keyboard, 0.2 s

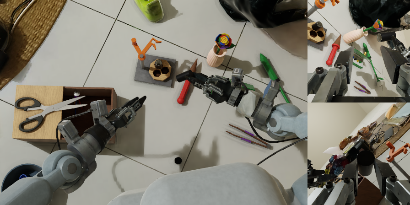R 104 1164 275, -90 5 44, 35 67 65, 24. L -41 1158 206, 63 39 67, 58 -81 -7, 38. Camera 1435, 0 99 17, 100 0 0

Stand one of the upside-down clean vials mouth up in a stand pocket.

R> a15 r8 w10 k3 e2 j11 x24 L> d6 r6 w20 k1 q1 l11
